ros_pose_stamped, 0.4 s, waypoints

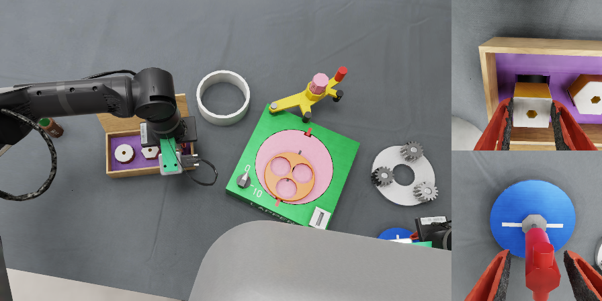R 241 -283 88, 2 -1 -100, 98 20 1, 45. L 402 218 55, 0 0 -100, -26 97 0, 29. Camera 160 73 787, 31 4 -95, 13 -99 0
right_pose: {position: {x: 0.2406, y: -0.2832, z: 0.0878}, orientation: {x: 0.633, y: 0.774, z: 0.000, w: 0.011}}
right_gripper: {position: 0.0451}
left_pose: {position: {x: 0.4024, y: 0.2179, z: 0.0547}, orientation: {x: -0.129, y: 0.992, z: 0.000, w: 0.002}}
left_gripper: {position: 0.0288}

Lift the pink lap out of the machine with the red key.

right_pose: {position: {x: 0.2394, y: -0.2811, z: 0.0805}, orientation: {x: 0.633, y: 0.774, z: 0.000, w: 0.003}}
right_gripper: {position: 0.0103}
left_pose: {position: {x: 0.4025, y: 0.2180, z: 0.0537}, orientation: {x: -0.129, y: 0.992, z: 0.000, w: 0.002}}
left_gripper: {position: 0.0144}
